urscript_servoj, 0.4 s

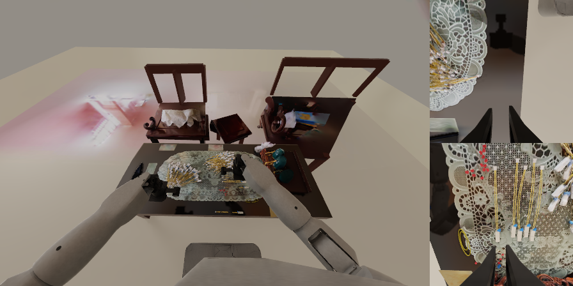R joints -16 -20 38 92 68 -38 93, 499 -80 156, 2 0 -100, 100 -4 2, 10. L joints -8 53 -20 -111 -41 27 80, 377 337 174, -1 0 -100, -100 2 1, 17. Torso joints -415. Base. Camera 158 59 914, 63 0 -78, 1 -100 0
servoj([-0.2804, -0.3494, 0.6604, 1.6113, 1.1833, -0.6672, 1.6169]) # right
rq_move(225) # right
servoj([-0.1387, 0.9181, -0.3464, -1.9377, -0.7238, 0.4761, 1.4017]) # left
rq_move(207) # left
set_torso([-0.415])
set_base([0.000, 0.000, 0.0000])

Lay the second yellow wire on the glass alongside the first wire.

servoj([-0.2579, -0.3552, 0.6694, 1.5307, 1.1180, -0.6225, 1.5028]) # right
rq_move(227) # right
rq_move(205) # left
set_base([0.000, 0.000, 0.0002])
